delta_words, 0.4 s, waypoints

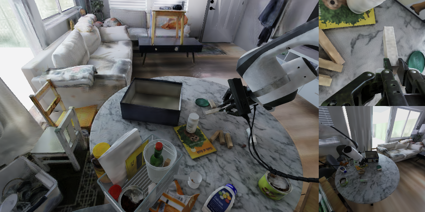R 312 448 552, -37 83 42, -16 -50 85, 15. Camera 591, 3 63 78, 100 -5 0

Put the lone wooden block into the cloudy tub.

R left 61 up 51 near 64 tipaway 9 ccw 39 tipright 12 close 15
